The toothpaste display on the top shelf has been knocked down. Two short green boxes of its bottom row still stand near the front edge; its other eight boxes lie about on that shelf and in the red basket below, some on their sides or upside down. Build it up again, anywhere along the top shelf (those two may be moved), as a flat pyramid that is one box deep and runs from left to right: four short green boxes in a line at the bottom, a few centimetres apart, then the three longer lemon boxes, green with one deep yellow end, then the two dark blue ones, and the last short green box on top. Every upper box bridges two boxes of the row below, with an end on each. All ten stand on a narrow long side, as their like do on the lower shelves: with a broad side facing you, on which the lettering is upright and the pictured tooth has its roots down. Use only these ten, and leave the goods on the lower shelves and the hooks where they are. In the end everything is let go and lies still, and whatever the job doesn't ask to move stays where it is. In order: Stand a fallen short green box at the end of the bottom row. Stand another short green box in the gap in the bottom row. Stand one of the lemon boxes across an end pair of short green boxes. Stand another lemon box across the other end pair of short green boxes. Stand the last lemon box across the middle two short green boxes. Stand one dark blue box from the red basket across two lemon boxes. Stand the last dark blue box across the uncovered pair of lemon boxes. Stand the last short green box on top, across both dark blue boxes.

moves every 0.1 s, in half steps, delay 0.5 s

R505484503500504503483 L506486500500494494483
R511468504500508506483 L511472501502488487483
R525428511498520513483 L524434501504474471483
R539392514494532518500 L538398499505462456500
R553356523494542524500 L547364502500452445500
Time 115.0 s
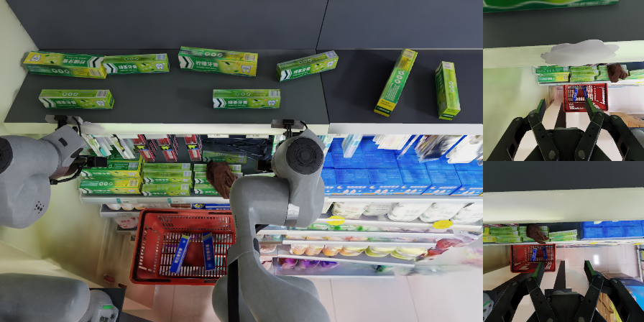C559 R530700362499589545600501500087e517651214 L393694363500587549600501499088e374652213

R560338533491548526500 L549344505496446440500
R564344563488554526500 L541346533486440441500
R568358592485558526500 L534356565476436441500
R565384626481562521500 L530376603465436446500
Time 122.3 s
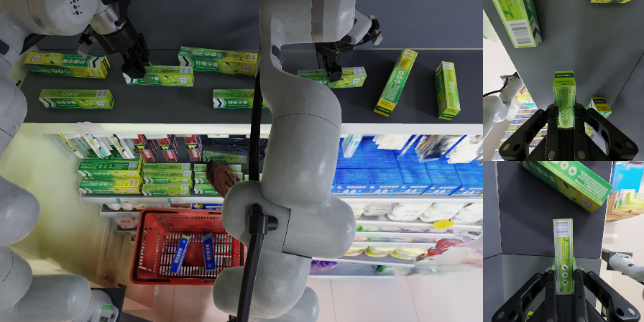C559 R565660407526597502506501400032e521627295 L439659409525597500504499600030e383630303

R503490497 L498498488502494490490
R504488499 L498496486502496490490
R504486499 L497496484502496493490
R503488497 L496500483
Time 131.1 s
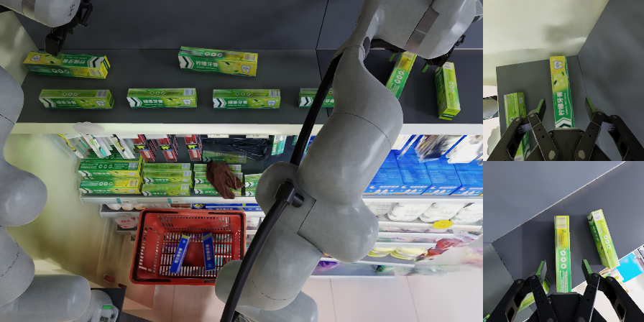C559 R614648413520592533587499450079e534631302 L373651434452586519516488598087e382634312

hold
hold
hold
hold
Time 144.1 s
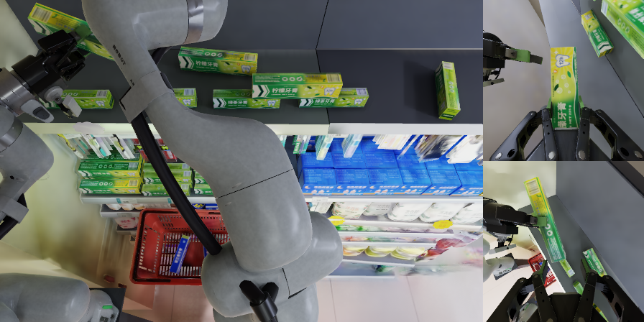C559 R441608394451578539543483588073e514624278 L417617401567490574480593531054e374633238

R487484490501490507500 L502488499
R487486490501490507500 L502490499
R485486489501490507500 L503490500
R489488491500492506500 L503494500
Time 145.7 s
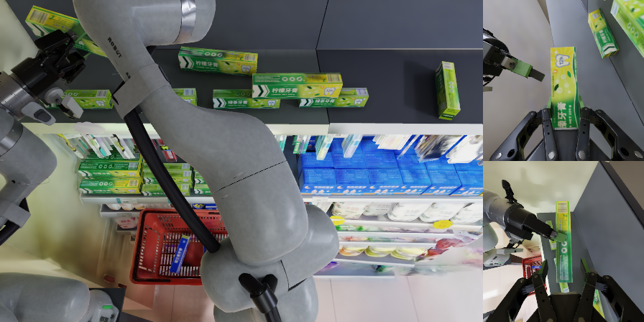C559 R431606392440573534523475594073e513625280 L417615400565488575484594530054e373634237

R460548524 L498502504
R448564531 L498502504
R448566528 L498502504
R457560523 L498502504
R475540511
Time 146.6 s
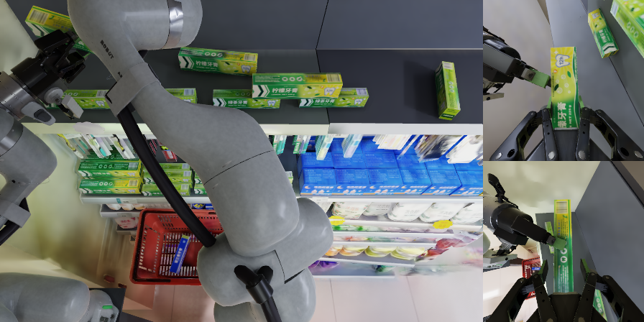C559 R423614397440573532522477595073e511625283 L417616400565488575484594529054e374634237

R503506495504504499460
R505508493503504497460
R506508492503504497460
R510506494502504496460
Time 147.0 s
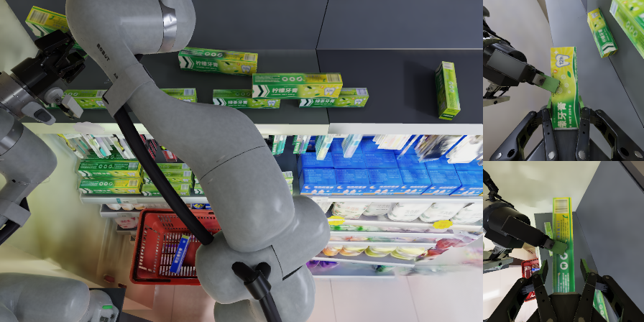C559 R421616398440573532522477595073e511625284 L416616400565488575484594529054e374633237

R509506495502502496460
R506504495500502497460
R503504495
R502504496 L496498501
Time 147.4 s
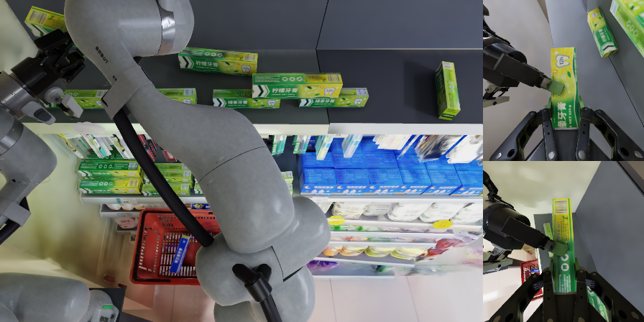C559 R421616398439572533523476594041e511625283 L416616400565488575483594529054e374633237

R500504497 L496500501
R500506497 L496500501
R500504497 L496500501500500500523
R500504497 L496500501500500500523
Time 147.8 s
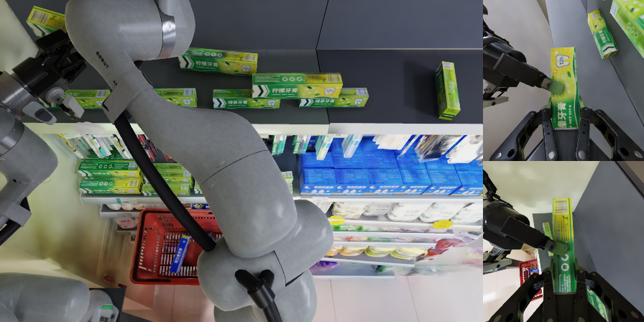C559 R422616398440572535524474594040e512625281 L417616400566488575483594529054e374633237

R500504497 L496498501500500500523
L496500501500500500518
R502490506 L500504500500500500506
R504484507 L504508499
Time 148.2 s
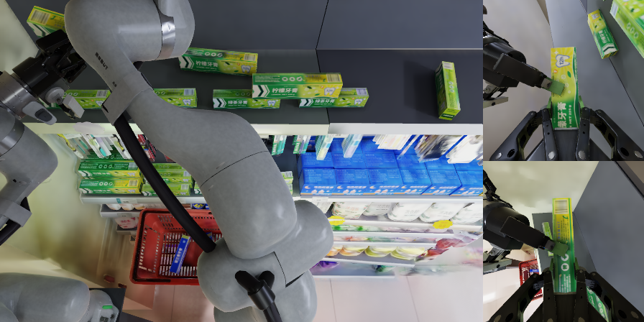C559 R422616398441572535524474594040e512625281 L417616400566488575483594529054e374633237

R504484507 L507508499
R502484509 L507508499
R501486507 L506508500
R498488507 L507508499
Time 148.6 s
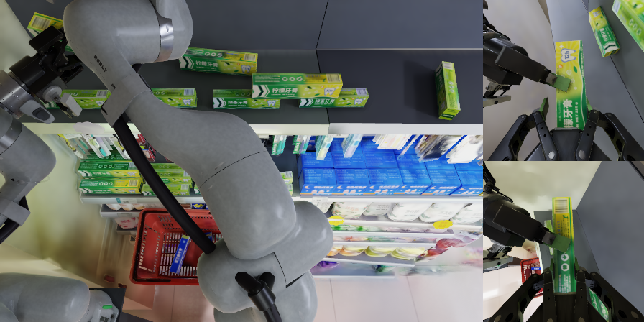C559 R421619397441574533523476594040e512625281 L416615400565487575484594530076e374633237

R497490505 L506508498
R495492507 L506506498
R507486518 L495506485
R520482530 L486508475
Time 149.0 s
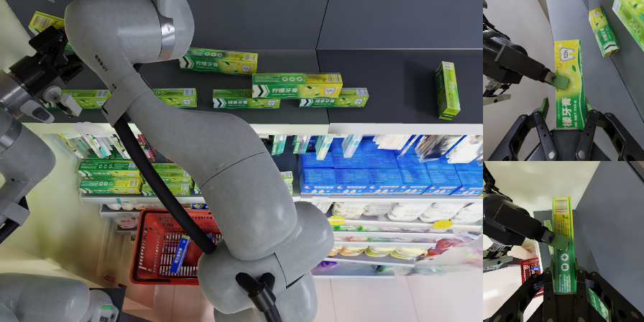C559 R422618397442574534523475594040e512625281 L416615400565488575484594530076e374633237

R529500543495496497490 L465514459
R533524554488490492490 L446518443503498500500
R504574533479478484490 L450500411513496502500
R472612511469470479490 L465484385521494503500
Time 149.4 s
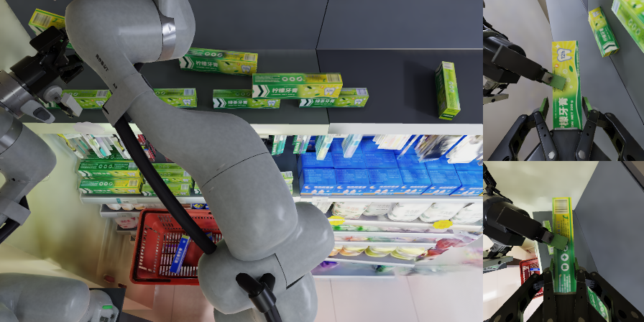C559 R423617398441573535524474594040e512625281 L416615401565488575484594529076e374633237

R447636490462464477490 L488460353534498506500e475594375
R438642479461462478490 L499442333544500505500e472610369
R442610481467466486490 L507434320549502503500
R452580483475472492490 L509434316552504503500
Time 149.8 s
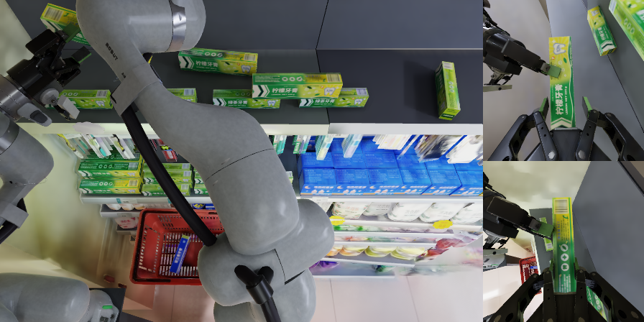C559 R430619402444577532524477594040e511625285 L411617399563487576485595529076e373636233

R464538489485480497490 L508446333547504502500
R476510487493484501490 L506456353542504503500
R480494486495488504490 L505474388531504502500
R483492486498488504490 L504486418525504502500
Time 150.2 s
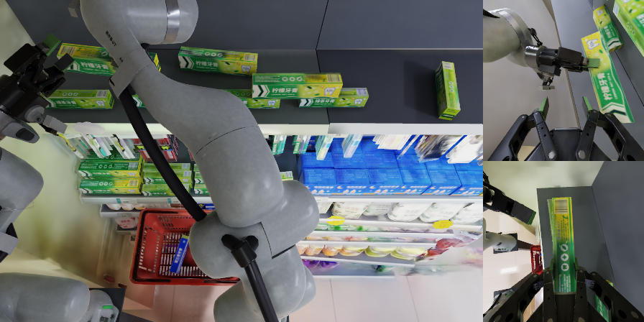C559 R425640400453588510509494599040e507627294 L410608381563475574483588545076e371646220

R483496486497490505490 L504498449515502503500
R484500487495490504490 L502504469510502502500
R485502492497492503490 L502506480506500500500
R489502496498494501490 L501506483
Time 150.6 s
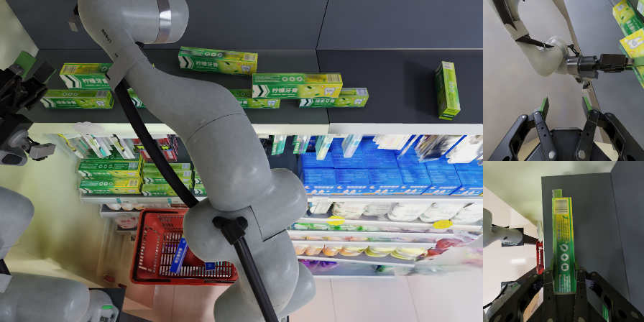C559 R423646400455589503504499600040e504629299 L411599360564461566484577562076e368658209

R491502502 L500506482
R494500502 L501506483
R500500503 L501504483
L500504484
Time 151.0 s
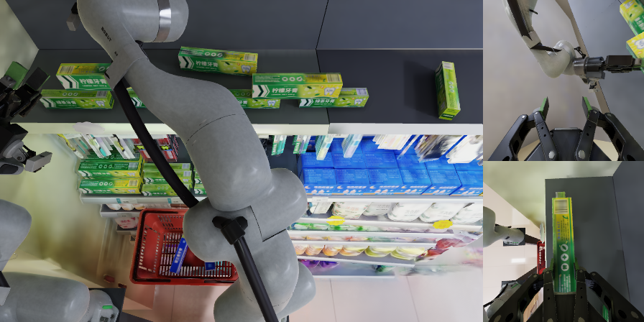C559 R422645398454589501501500600040e504629300 L412598356565458563484574566076e368663206

L501502489
L498500494
L499500498
hold
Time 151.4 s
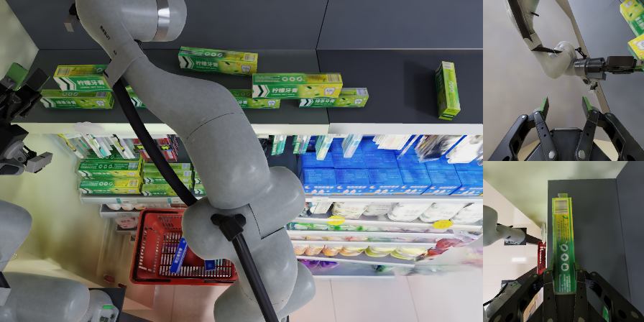C559 R420645398453588500499500600040e503630301 L412598356565457563484573566076e368663205

L500498506
L500498506
L500498506
L500498506
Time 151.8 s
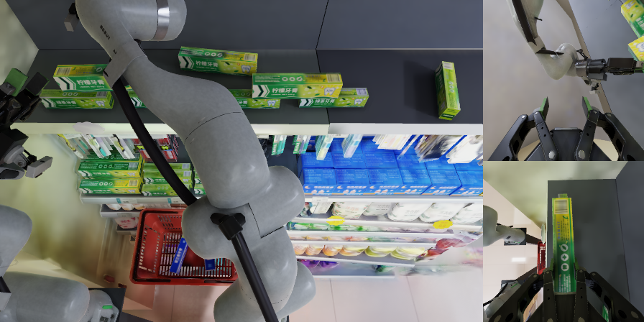C559 R420645399453588500499500600040e503630301 L412598353565456562484572567076e367665204

L500498506
L500498506
L500498506
R502516499 L500498506
R500532500500502503490 L500498506
R500546500 L500498506
R500556500 L500498506
R502542493 L500498506
R504524489 L500498506
R505508488 L498498504
R505500488 L500498503
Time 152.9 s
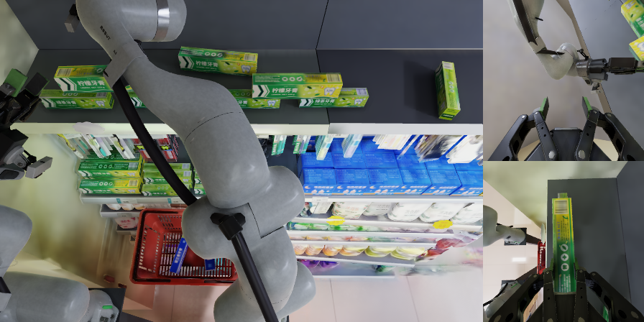C559 R420647399453588499500501600040e503630301 L412598353565456562484572567076e367665204

R504500489
R504502492
R502504493503500500525
R502504493503500500525
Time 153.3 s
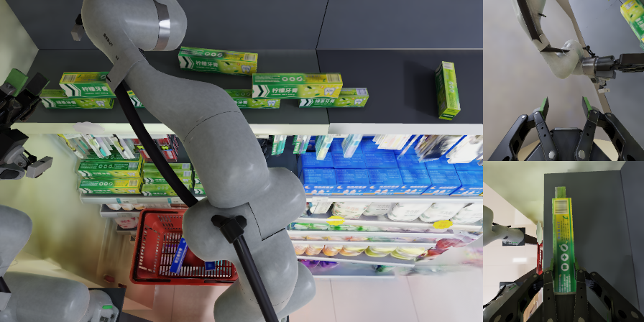C559 R420653400453588499500501600040e504629299 L412599354565457562484572567076e367665204

R500502497500500500525
R499502498500500500519
R498506501499500498506
R497510503
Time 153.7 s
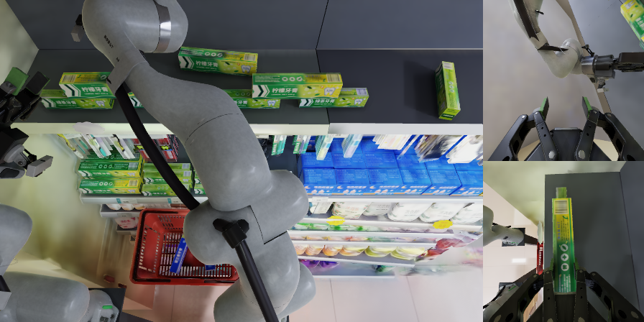C559 R420652399453588500500500600040e505628298 L412598354565457562484572567076e367665204

R497508503
R498506504
R498502504
R497502505
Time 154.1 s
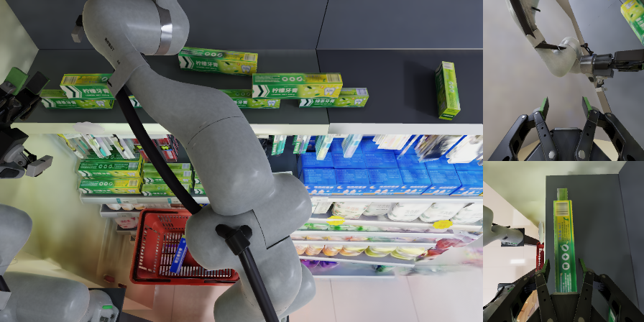C559 R421651398452588501500499600065e505628296 L412598354565457562484572567076e367665204

R497502505
R498502504
R502484506
R507468505
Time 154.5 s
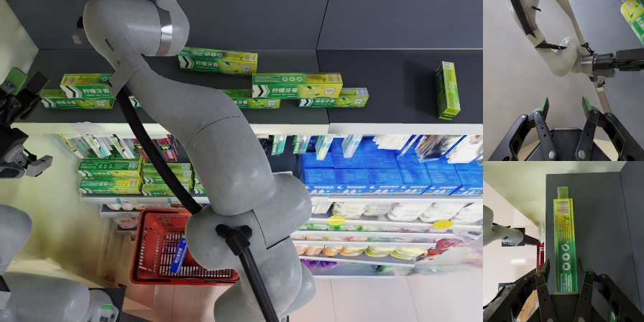C559 R420653398452588500500500600065e505628296 L412598354565457562484572567076e367665204

R510444502
R513426500
R525418508500502500500
R537414516500504503500
R572438541500510506500
R604460564500512506500
R635490582498514504514
R652510592500512503514
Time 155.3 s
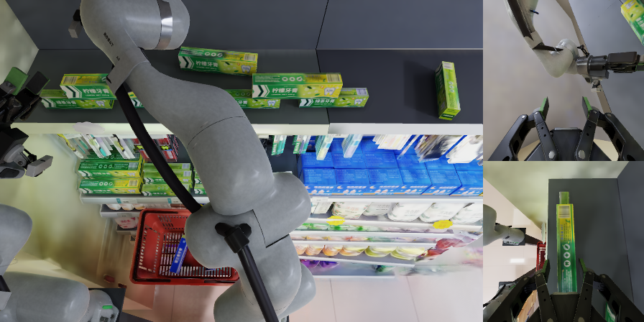C559 R422644397452588501499498600065e505628297 L412598354565457562484572567076e367665204

R657522595501512504513
R657528592503510503500
R656530588503510503500
R655532586505510503500
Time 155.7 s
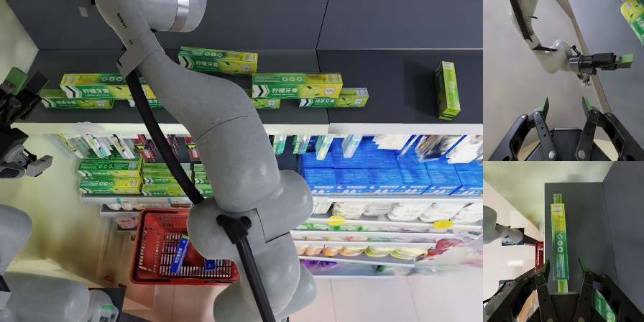C559 R435637404450587505504496600066e507629300 L412598354565457562484572567076e367665204

R645530581507512502500
R637526578508512504500
R603518562507508502500
R576512546505506503500
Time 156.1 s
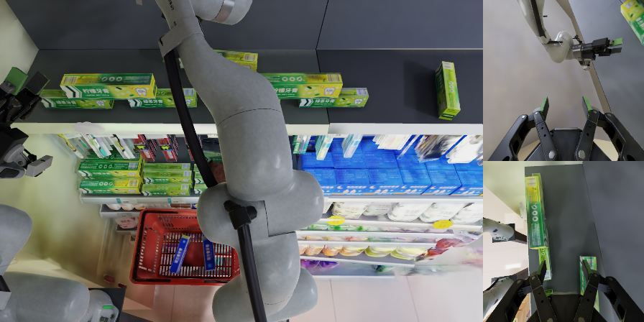C559 R460642419451586511512494599079e511630304 L412598354565457562484572567076e367665204

R539502530
R514494517
R501490510
R498488507
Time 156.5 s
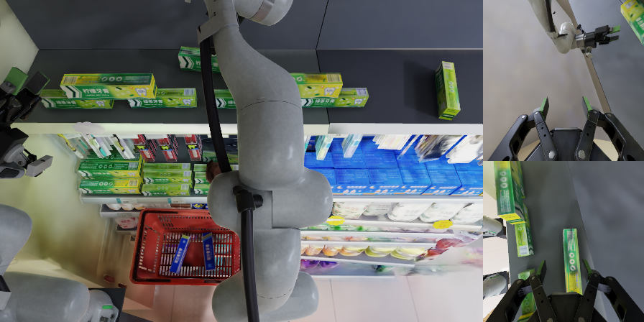C559 R483647431451586517518491598079e515631308 L412598354565457562484572567076e367665204

R498488507
R498490507
R500494506
R501498504
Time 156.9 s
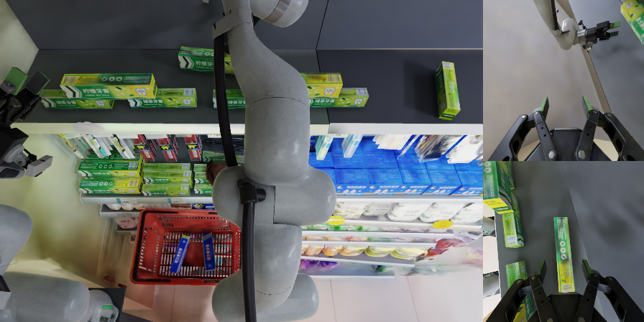C559 R488649434451585518520491598079e517632309 L412598354565457562484572567076e367665204

hold
hold
R498500494
R498500494
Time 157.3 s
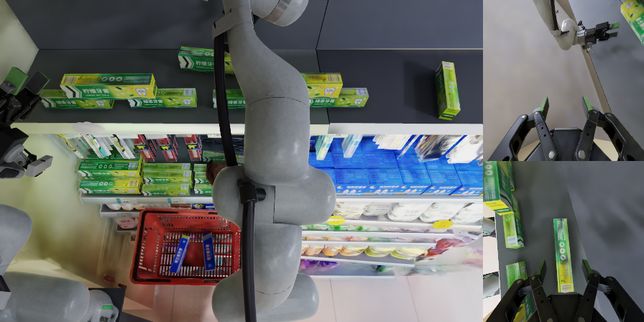C559 R488648434450585519520490597079e517632310 L412598354565457562484572567076e367665204

R499498496
hold
hold
hold
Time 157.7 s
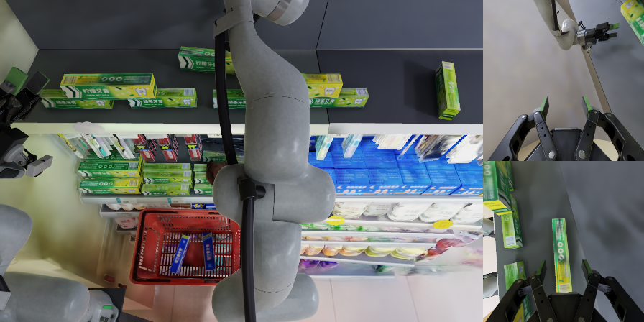C559 R488648435450585519519490598079e517633311 L412598354565457562484572567076e367665204

hold
hold
R497514500499500498500
R496528501495498497500
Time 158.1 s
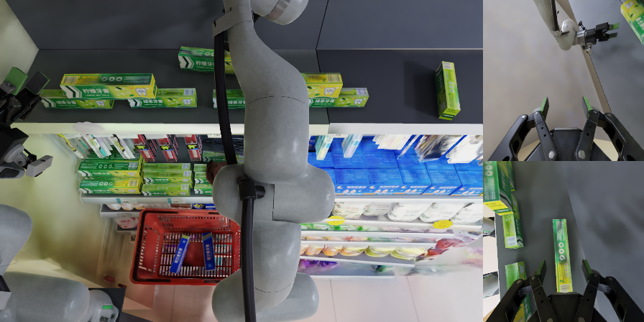C559 R488647435450585519519490598079e516633311 L412598354565457562484572567076e367665204

R490554501490496495500
R484578503484494493500
R483588504484492493500
R485588505484492490500
R491572502489494491500
R496556498492496491500
R502534496498498491500
R506520492499498493500
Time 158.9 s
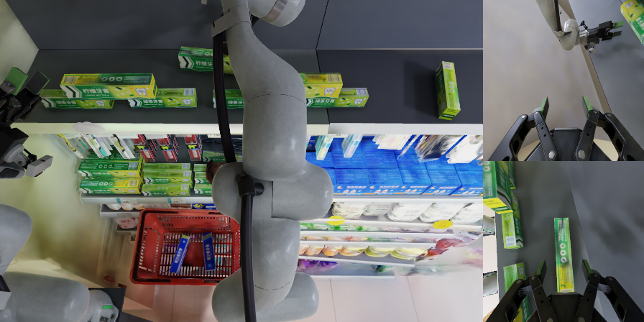C559 R485655434450586512517496599079e516634313 L412598354565457562484572567076e367665204

R509514492501500492500
R509512492501500492500
R509512492501500492460
R509512492501500492460
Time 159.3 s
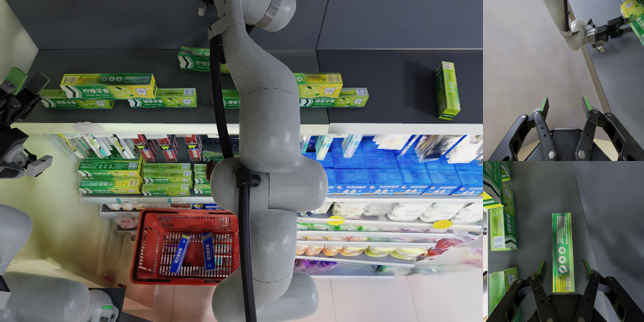C559 R483664436451587506514501599079e515636317 L412598354565457562484572567076e367665204

R506510492500500494460
R503506495502500496460
R503500495502500499460
R503500495500500500460
